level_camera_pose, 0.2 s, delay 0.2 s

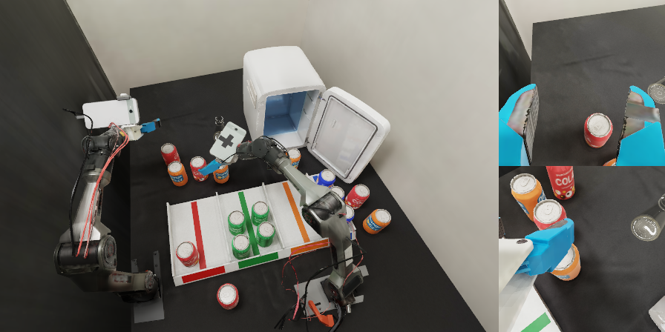R -151 821 567, -69 64 34, 44 0 90, 88. L -370 671 637, -9 57 82, 100 1 9, 74. Camera 971, 1 83 56, 100 -2 0
R462705392431564534544500590088 L408668409491557582600501509074

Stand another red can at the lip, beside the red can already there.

R455714397431563535545499589089
